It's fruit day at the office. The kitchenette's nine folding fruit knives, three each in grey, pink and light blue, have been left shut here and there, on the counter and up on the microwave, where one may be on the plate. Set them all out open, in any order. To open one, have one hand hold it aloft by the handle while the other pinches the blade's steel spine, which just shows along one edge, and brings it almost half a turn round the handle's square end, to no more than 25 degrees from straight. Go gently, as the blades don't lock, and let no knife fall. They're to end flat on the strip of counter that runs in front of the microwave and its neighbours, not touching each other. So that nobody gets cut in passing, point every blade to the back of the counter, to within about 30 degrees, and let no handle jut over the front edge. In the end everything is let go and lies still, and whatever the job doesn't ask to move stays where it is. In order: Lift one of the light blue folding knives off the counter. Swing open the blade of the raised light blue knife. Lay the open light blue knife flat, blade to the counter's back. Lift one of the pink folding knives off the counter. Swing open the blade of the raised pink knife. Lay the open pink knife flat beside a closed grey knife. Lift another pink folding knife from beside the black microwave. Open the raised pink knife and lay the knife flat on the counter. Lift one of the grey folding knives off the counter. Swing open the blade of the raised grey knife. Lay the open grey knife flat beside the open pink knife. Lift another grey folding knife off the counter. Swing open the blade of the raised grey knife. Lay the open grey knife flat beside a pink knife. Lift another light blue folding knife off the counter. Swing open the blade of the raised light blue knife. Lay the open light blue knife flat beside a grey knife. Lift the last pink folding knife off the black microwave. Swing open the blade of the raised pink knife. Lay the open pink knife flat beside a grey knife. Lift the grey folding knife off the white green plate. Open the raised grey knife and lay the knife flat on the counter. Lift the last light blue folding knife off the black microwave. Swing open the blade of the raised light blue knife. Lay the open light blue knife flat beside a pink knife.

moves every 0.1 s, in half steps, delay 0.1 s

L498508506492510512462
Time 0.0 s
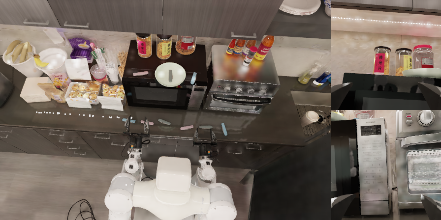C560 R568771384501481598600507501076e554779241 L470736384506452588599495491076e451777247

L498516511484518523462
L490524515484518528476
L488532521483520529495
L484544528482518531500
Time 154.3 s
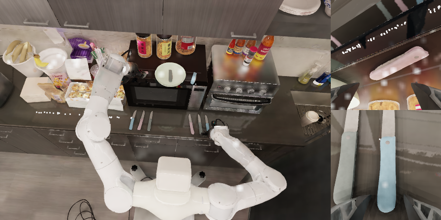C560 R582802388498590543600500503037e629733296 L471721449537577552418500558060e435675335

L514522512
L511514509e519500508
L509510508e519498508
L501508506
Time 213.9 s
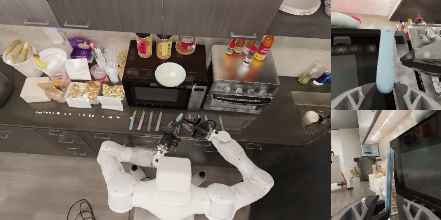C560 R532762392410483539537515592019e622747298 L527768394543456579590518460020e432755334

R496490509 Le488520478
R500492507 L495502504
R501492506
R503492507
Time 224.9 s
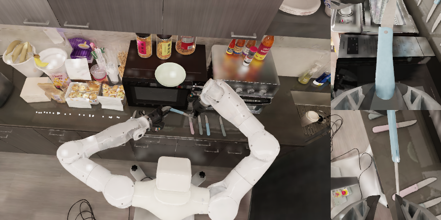C560 R543744390470595502537510592017e604681321 L517749403575525562483597482020e401718320

R497468476509500504500e514470461 L503514492478476483490
R502470475509500501500 L504516491478476483490
R500470476508500503500 L502520489480474484490
R496470473507498504500 L502524489480474484490
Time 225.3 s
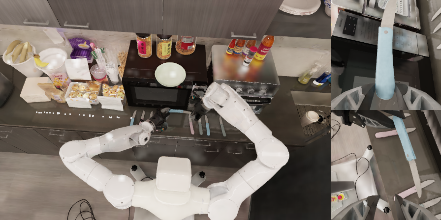C560 R542737385467594509537504593017e608677313 L516753402563527573504593462020e403721322

R496468473508498503500e507474464 L501526488478476483490
R496468473506500502500e502468461 L501526488479476481490
R500470476507500500500 L501528488481474482490
R501470477 L501532488478474483490
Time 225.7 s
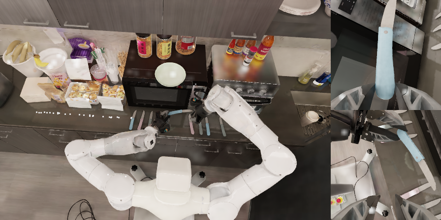C560 R541731379465593513536501593017e611674307 L515759400551532580524584451020e406726325

R500468476503500502500 L501530488478474483490
R501466484e493470467 L499530490480474484490
R504468491e483462467 L501532488478474483490
R513486513 L499534490478474483490
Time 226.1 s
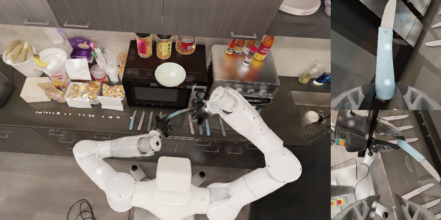C560 R541725376463592515536500593017e611671302 L514765398540539583542573445020e410735328

R513502528497502498500 L498536492479474481490
R512514532492500497500e466482523 L497538493478474483490
R510518536492500497500e462480525 L497538493478472483490e529524514
R513518535492502494500 L497536493480472484490e528512519
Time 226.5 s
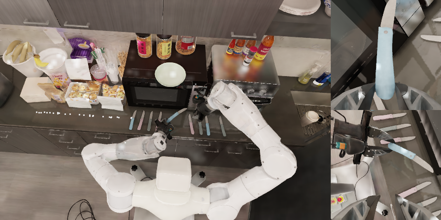C560 R543725381464593512536501593017e605667304 L513774396528550582564554445020e417748328

R509520533491502496500 L496540492478474486490
R509520533491502496500 L496542492478474483490
R510520531491502496500 L496538495478472483490
R508518527489500495500 L496538495478472483490e525512512
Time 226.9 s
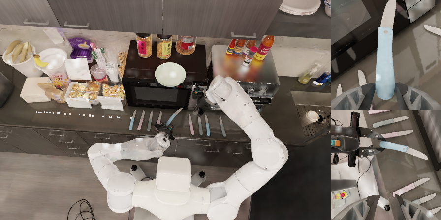C560 R545729387467594506537506593017e598666311 L513783394518560578580537453020e423752330

R508516524489500495500e451496534 L498536496478472483490e523506513
R507512519489502495500e449494529 L495536497478472486490
R508508513488502492500 L498536496480472484490
R504504508493500496500 L498534496478472483490
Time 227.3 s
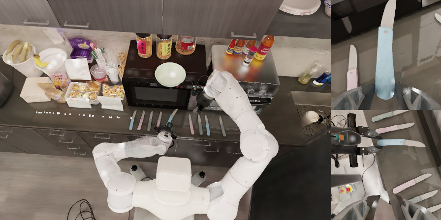C560 R546731391471596498537513592017e590665317 L512790392511570570592519466020e428755332

R502502504 L497532498478472483490e515500510
L499528502480472484490e512492515
L499528502478474486490
Re487492498 L500516500487486491490
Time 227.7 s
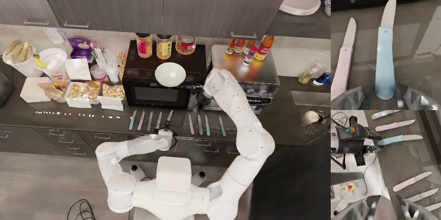C560 R546732392472596497537514592017e588666319 L512796391508579561598504482020e431756333

Re485490497 L498512503497494498490
L499518502e492478512
L500520500e490472515
L493516503
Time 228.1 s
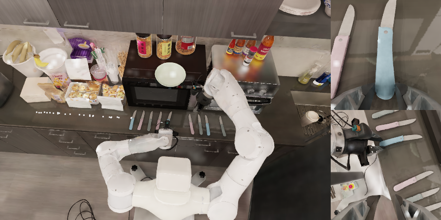C560 R546732391472596496537514592017e586665318 L513800391507582557599499489020e432755334

L496518499
L496510502
L496510502e493480510
L498512503e492474512
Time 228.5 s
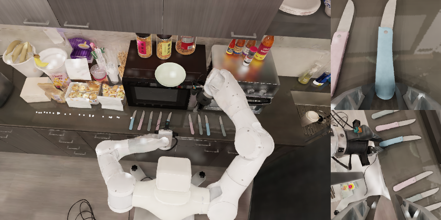C560 R546732392472596496537514592017e586664318 L512802391507582557599499488020e431754335

Re489494498 L493510503502500501519
Re489494498 L496506499500500500519
L496502499499500502515
hold
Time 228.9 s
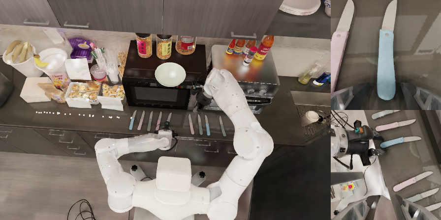C560 R546732392472596497537514592017e585664318 L512803392507581558599499488037e430750336

hold
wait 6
L500474500
L500446500
L506416492
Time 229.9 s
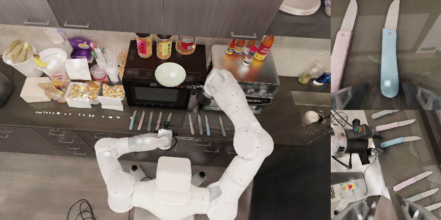C560 R546732392472596497537514592017e585664318 L511802391506582556599501489038e430750337

L504408476e488420533
L504412462e482376541
L496422452
L499460466
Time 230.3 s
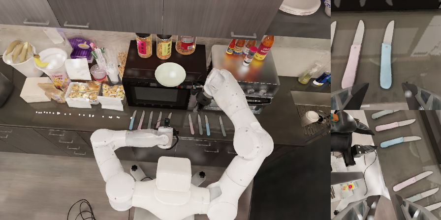C560 R546732392472596497537514592017e585664318 L511785387506582557599500489038e429734343

L499488490
hold
hold
hold
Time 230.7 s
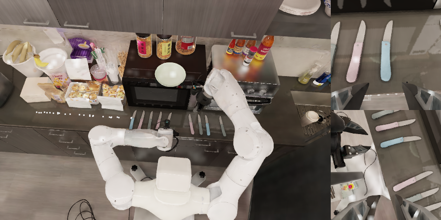C560 R546732392472596497537514592017e585664318 L511780383506582557599500488038e428726345

hold
hold
hold
hold
hold
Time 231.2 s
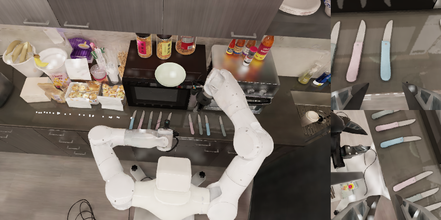C560 R546732392472596497537514592017e585664318 L511780383507582557599500488038e428726344

hold
hold
hold
hold
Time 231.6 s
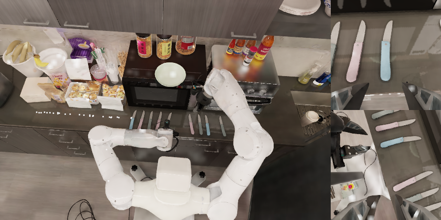C560 R546732392472596497537514592017e585664318 L511780383507582557599500488038e428726344

hold
hold
hold
hold
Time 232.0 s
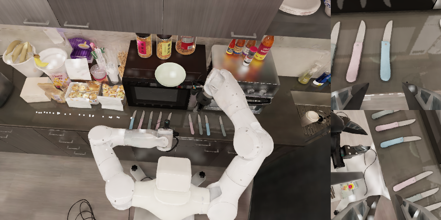C560 R546732392472596497537514592017e585664318 L511780383507582557599500488038e428726344

done
